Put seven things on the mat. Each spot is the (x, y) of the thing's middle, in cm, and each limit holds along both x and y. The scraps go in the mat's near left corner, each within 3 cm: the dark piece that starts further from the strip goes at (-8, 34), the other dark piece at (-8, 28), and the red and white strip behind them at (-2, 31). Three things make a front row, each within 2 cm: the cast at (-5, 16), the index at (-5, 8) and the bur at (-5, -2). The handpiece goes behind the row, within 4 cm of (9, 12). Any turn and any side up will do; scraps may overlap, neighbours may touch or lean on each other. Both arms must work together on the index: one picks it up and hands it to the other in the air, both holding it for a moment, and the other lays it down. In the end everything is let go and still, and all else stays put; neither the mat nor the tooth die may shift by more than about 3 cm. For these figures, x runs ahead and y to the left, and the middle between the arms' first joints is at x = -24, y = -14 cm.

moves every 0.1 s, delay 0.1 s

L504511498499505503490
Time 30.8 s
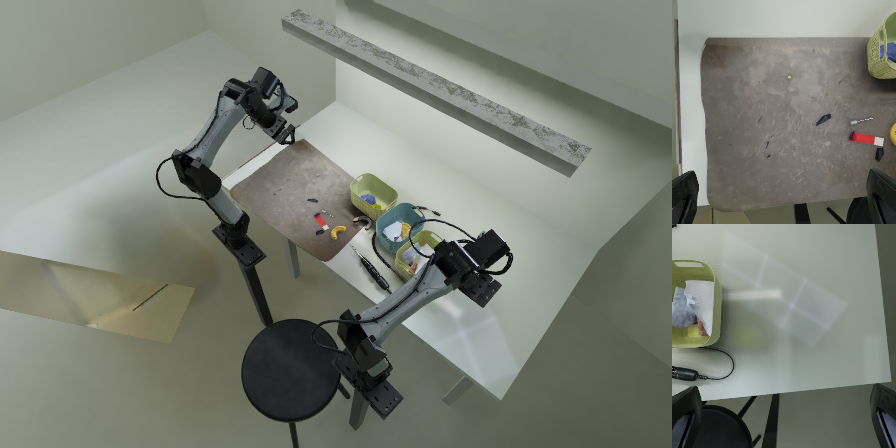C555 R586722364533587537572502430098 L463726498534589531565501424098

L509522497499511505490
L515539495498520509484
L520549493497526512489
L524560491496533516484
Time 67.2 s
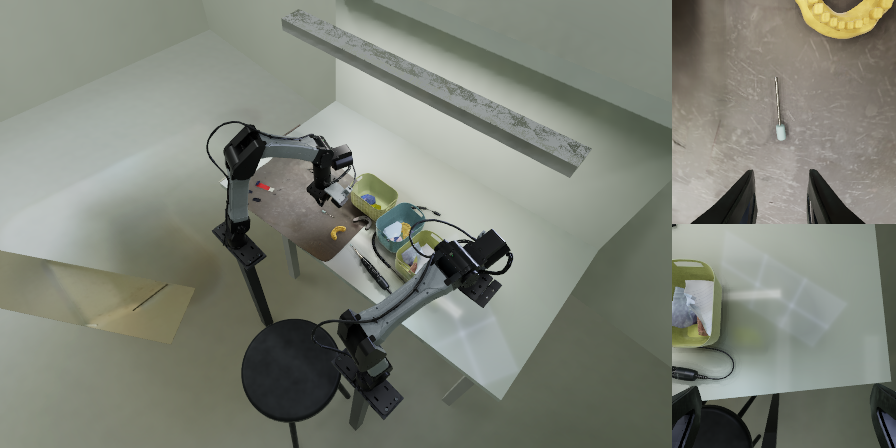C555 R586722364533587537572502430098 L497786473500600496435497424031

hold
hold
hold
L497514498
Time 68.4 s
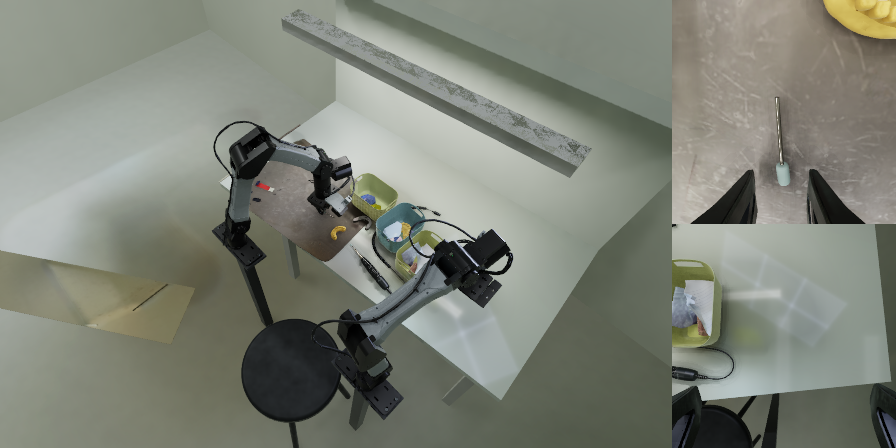C555 R586722364533587537572502430098 L497799473501600497436499423031

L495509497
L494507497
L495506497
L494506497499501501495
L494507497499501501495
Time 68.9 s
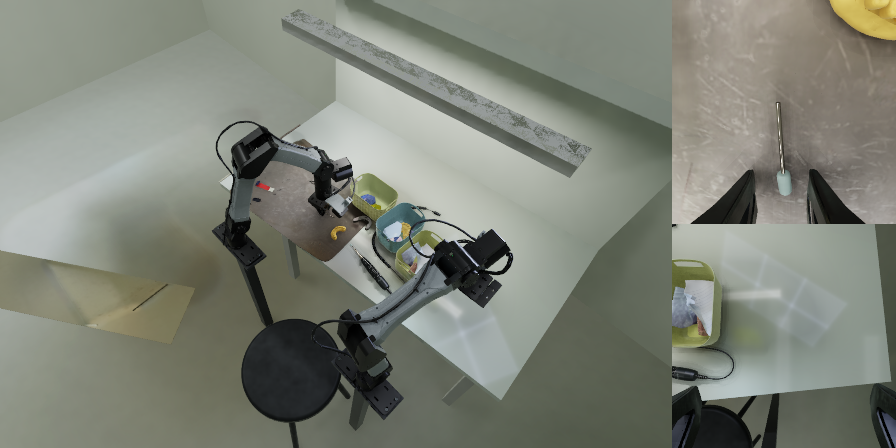C555 R586722364533587537572502430098 L497800473500600497436498423030

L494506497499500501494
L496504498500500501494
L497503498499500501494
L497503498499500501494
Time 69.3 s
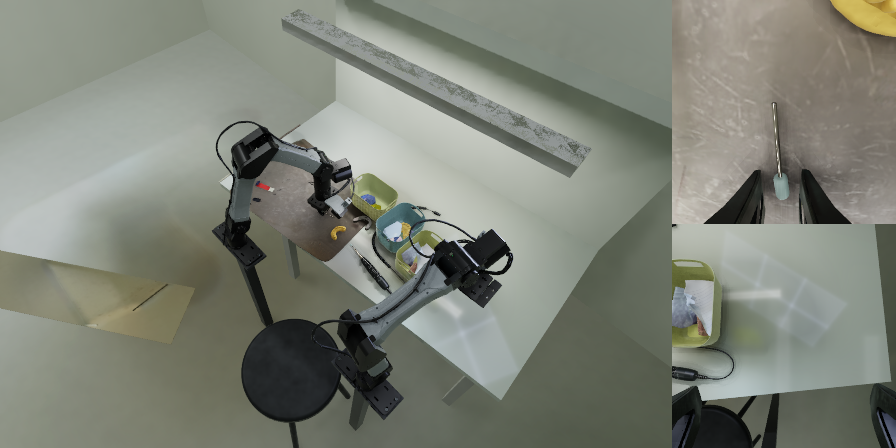C555 R586722364533587537572502430098 L497801473500600497436498423022

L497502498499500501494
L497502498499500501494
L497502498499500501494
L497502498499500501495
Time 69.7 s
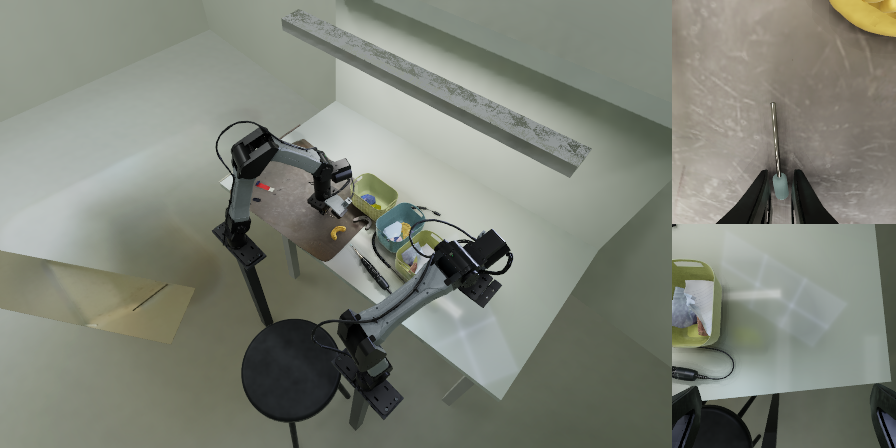C555 R586722364533587537572502430098 L496801473500600497436498423014

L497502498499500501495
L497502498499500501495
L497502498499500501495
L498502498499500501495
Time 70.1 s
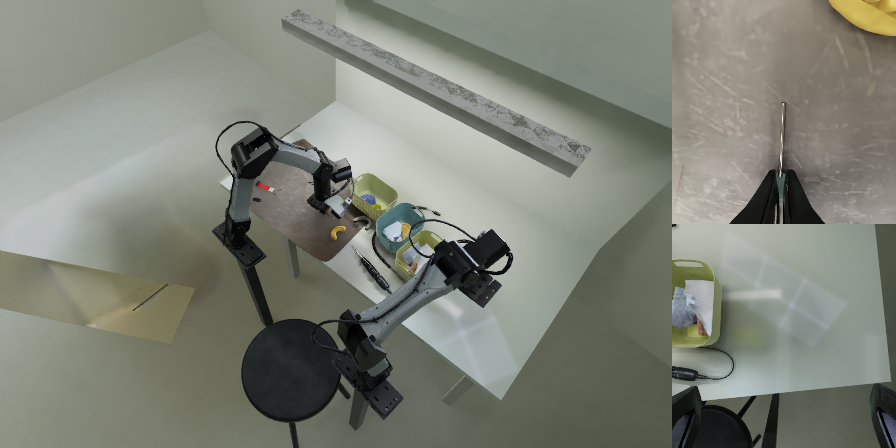C555 R586722364533587537572502430098 L496801473500600497436498423006

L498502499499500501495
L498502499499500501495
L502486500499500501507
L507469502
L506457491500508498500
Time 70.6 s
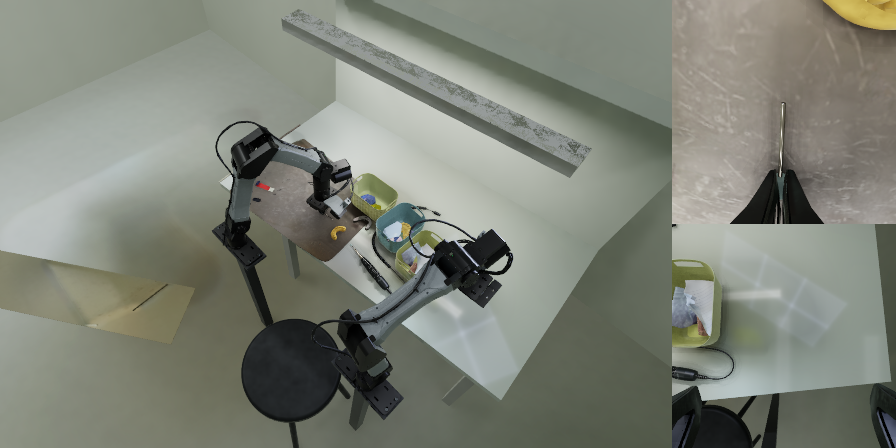C555 R586722364533587537572502430098 L492800471493600494436491423006

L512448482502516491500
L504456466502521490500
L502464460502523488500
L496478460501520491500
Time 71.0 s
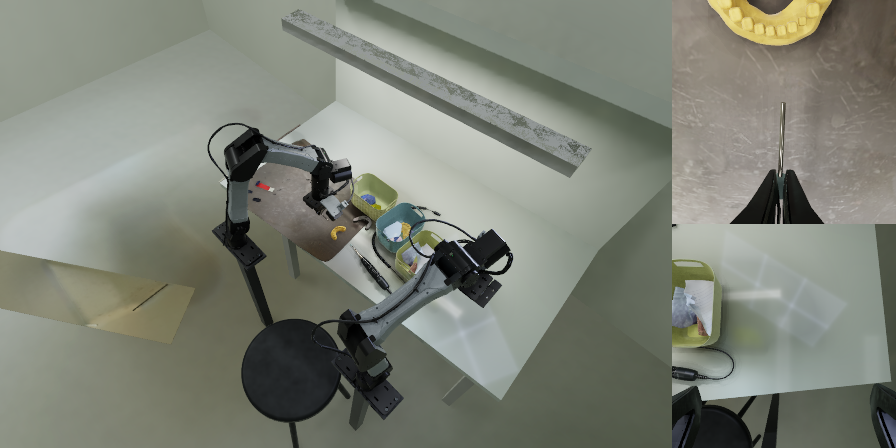C555 R586722364533587537572502430098 L492791463495600495425493434006

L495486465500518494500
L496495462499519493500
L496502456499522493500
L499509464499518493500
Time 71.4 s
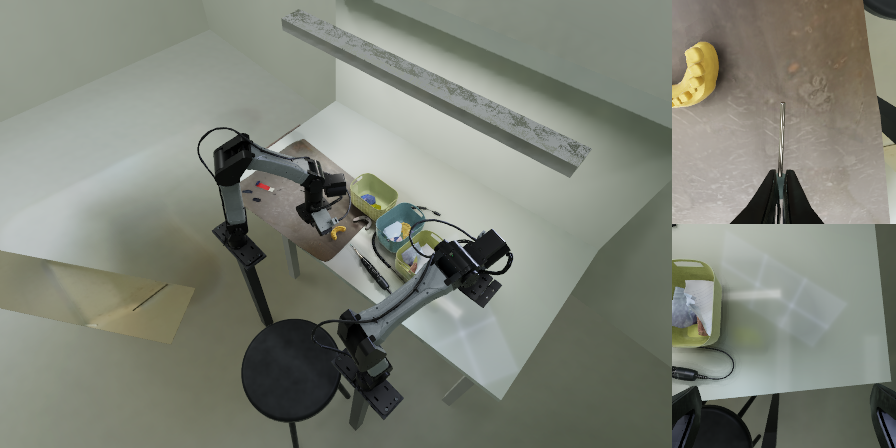C555 R586722364533587537572502430098 L486792447494600496411493456006

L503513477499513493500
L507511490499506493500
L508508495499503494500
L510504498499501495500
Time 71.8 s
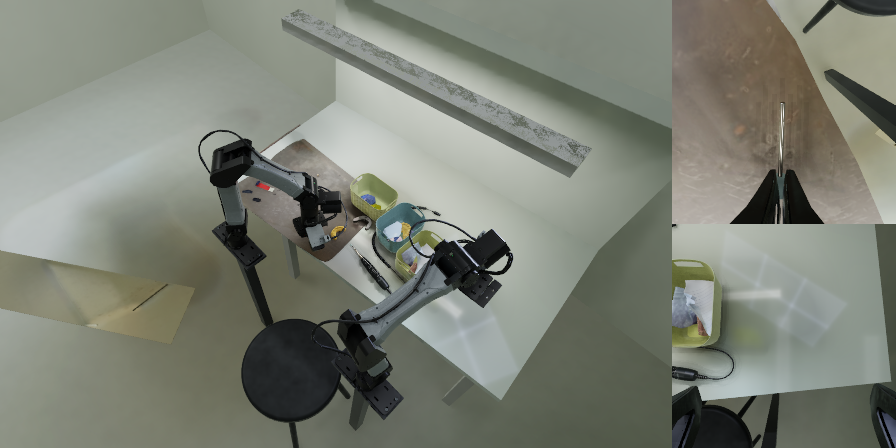C555 R586722364533587537572502430098 L485798441497600495406496465006

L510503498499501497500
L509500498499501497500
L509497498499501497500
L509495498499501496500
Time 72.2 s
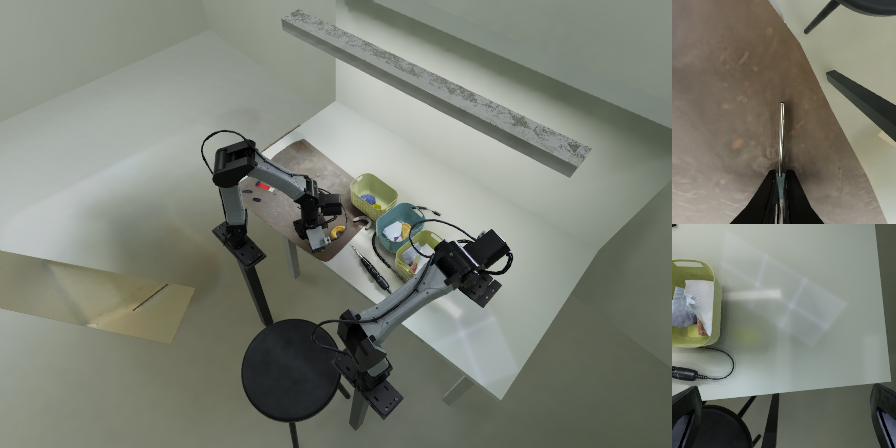C555 R586722364533587537572502430098 L485801441497600495406495465006

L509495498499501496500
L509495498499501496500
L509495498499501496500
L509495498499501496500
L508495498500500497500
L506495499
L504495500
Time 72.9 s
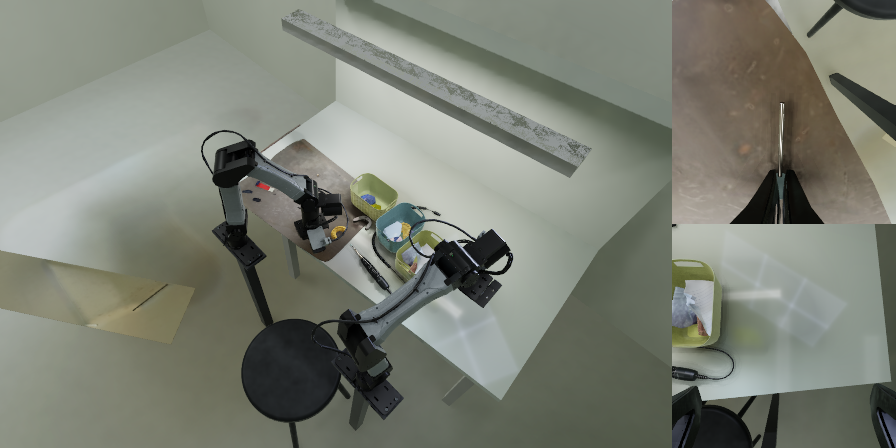C555 R586722364533587537572502430098 L486801440499600494406497466006

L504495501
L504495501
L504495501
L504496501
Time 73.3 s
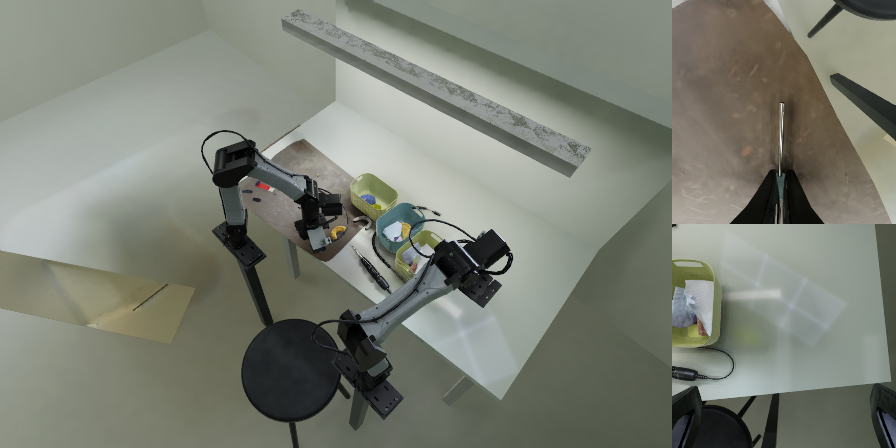C555 R586722364533587537572502430098 L487801440499600494406497466006

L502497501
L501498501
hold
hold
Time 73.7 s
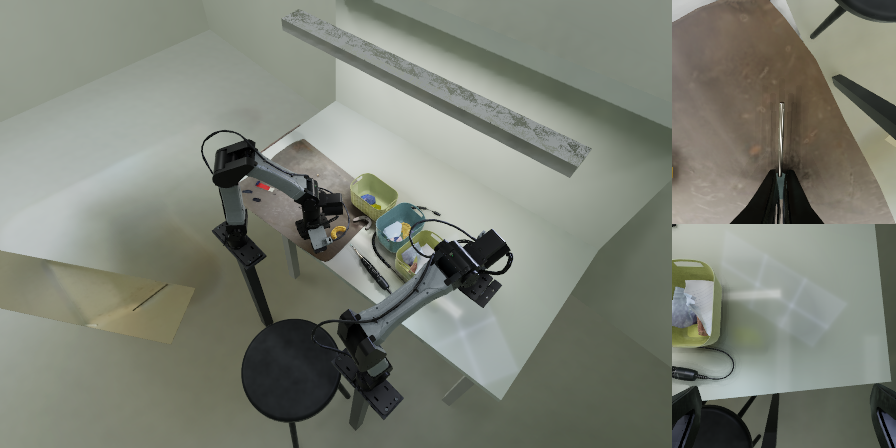C555 R586722364533587537572502430098 L488800440500600495406498466006

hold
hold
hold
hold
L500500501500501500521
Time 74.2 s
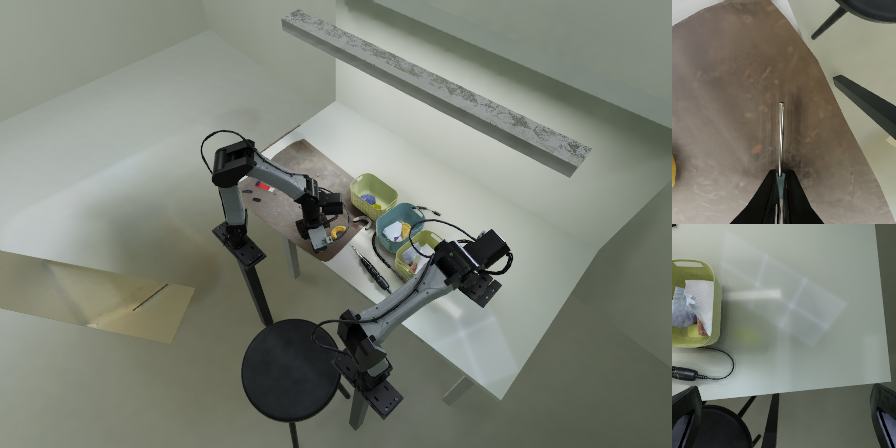C555 R586722364533587537572502430098 L488800440501600495406499466006

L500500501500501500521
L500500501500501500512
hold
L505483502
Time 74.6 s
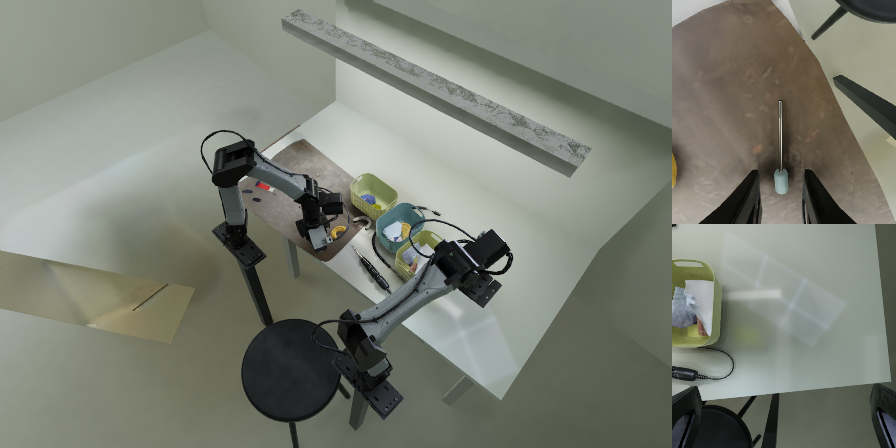C555 R586722364533587537572502430098 L488800440501600495406499466026

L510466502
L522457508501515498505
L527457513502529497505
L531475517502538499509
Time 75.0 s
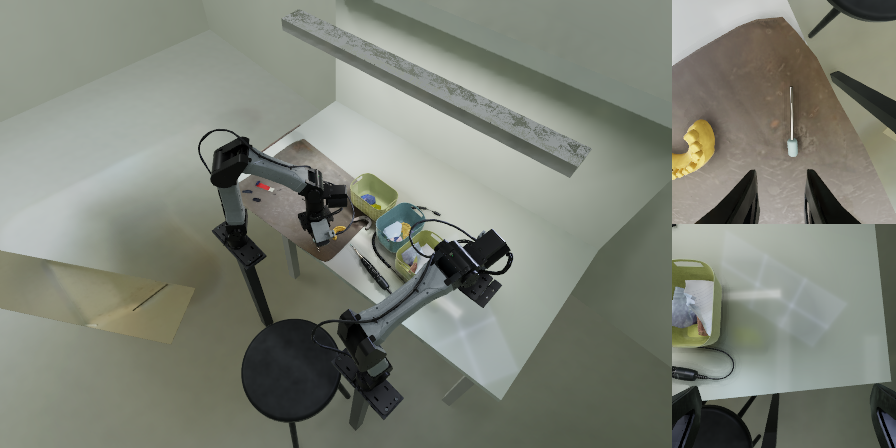C555 R586722364533587537572502430098 L491788441499600495404498473030

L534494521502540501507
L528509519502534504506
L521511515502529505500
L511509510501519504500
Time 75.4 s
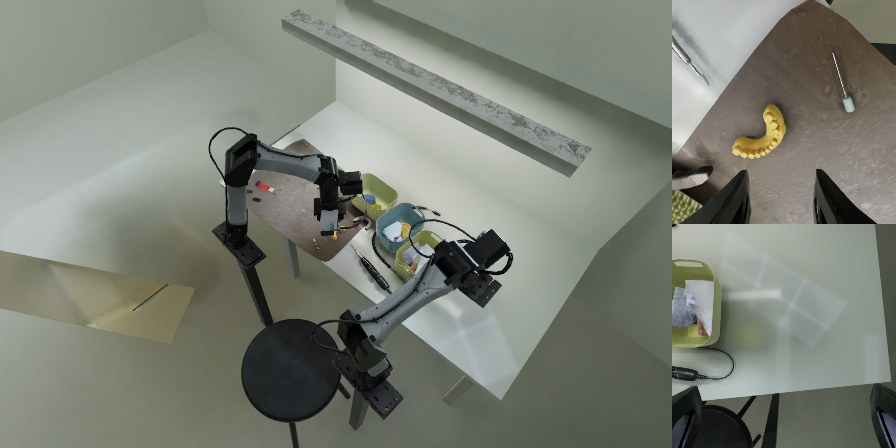C555 R586722364533587537572502430098 L503781445500600497400500507039

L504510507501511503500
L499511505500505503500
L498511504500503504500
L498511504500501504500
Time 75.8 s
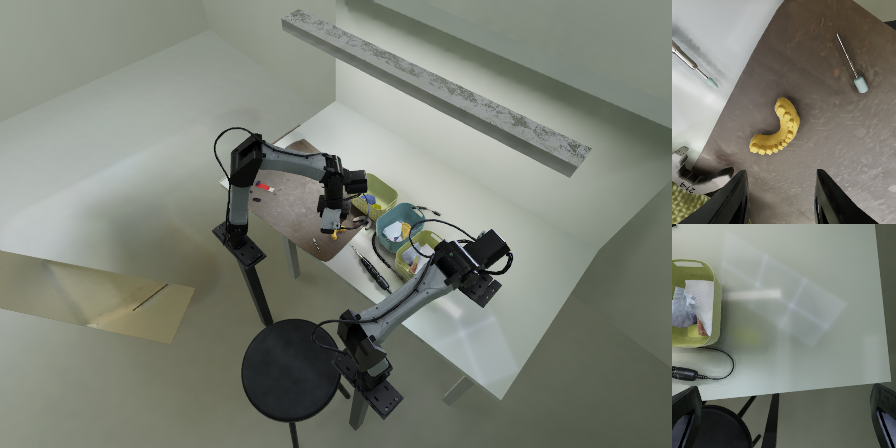C555 R586722364533587537572502430098 L505781445500600498402500520040

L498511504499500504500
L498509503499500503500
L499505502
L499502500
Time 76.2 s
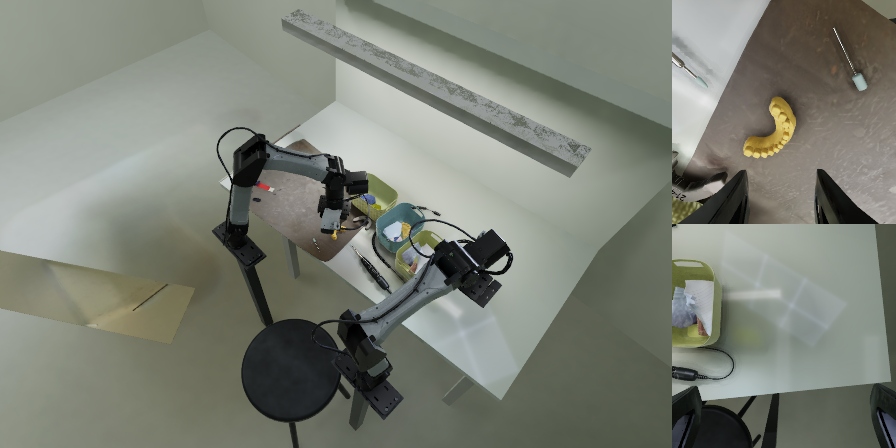C555 R586722364533587537572502430098 L504783447497600498402498520040

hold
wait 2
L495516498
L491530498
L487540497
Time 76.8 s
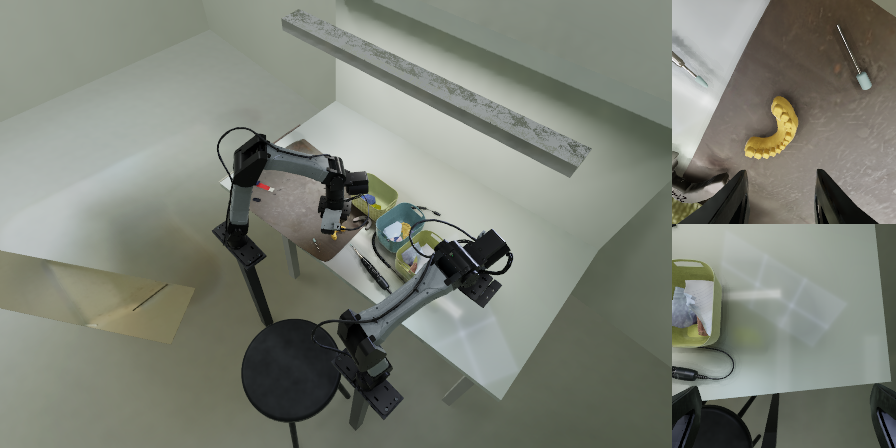C555 R586722364533587537572502430098 L505786447498600498402499520040

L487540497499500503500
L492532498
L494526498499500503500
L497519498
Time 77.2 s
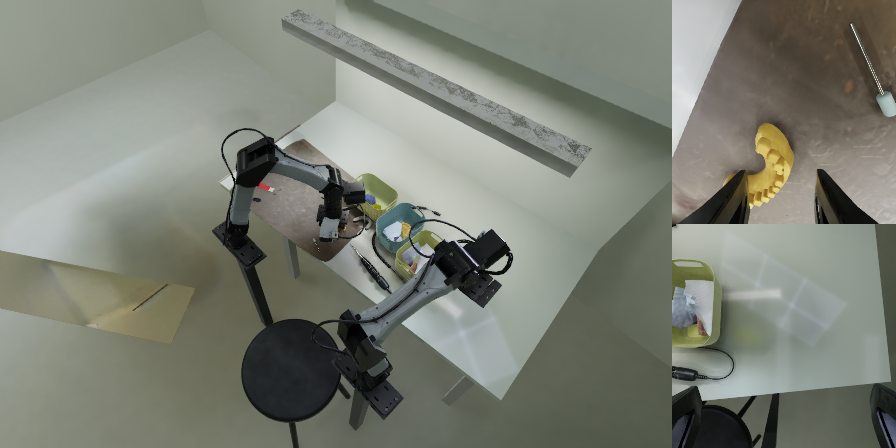C555 R586722364533587537572502430098 L503797447498600498402498520040

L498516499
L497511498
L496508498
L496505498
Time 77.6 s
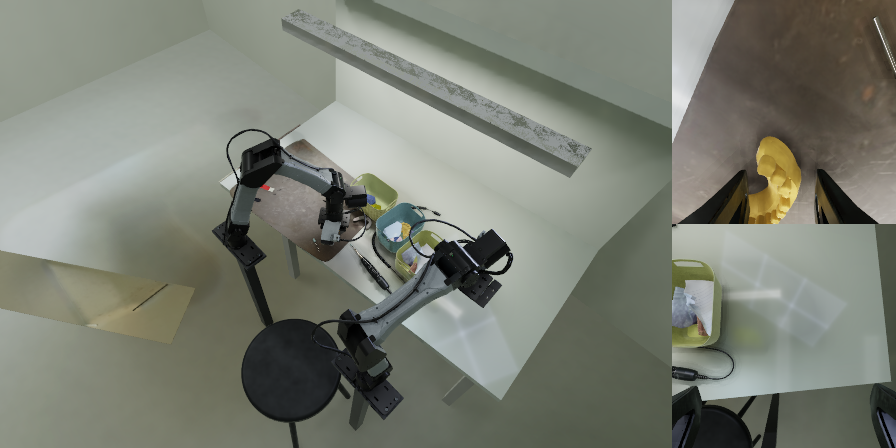C555 R586722364533587537572502430098 L504800447497600498402497520040

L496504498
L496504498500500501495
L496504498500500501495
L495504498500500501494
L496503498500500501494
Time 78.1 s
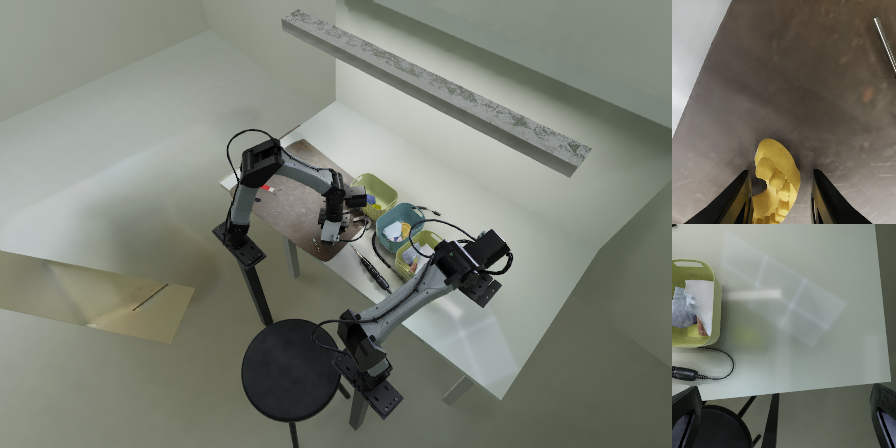C555 R586722364533587537572502430098 L504801447497600498402497520035

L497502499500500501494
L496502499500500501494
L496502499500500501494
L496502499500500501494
